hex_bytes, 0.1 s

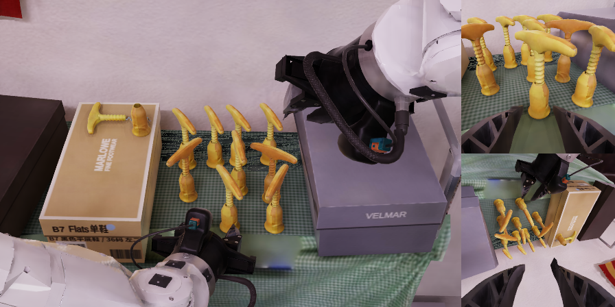R 75 396 475, -40 78 49, -91 -40 -10, 34. L -23 676 527, 27 43 86, 96 -1 -29, 39. Camera 728, -1 70 72, 100 2 0

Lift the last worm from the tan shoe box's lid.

8008008008008008009748DE78878982180E7D58B5
